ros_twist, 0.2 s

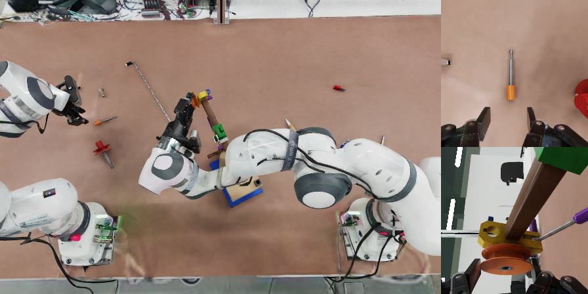R 396 123 212, 94 -35 -6, -8 -3 -100, 64. L 401 576 90, 9 -19 -98, -91 -41 0, 46. Camera -85 18 1042, 34 0 -94, -1 -100 -1

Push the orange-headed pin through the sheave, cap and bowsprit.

right_twist: {linear: {x: 0.002, y: 0.000, z: 0.002}, angular: {x: 0.00, y: 0.00, z: 0.00}}
right_gripper: {position: 0.023}
left_twist: {linear: {x: 0.000, y: 0.000, z: 0.000}, angular: {x: 0.00, y: 0.00, z: 0.00}}
left_gripper: {position: 0.045}
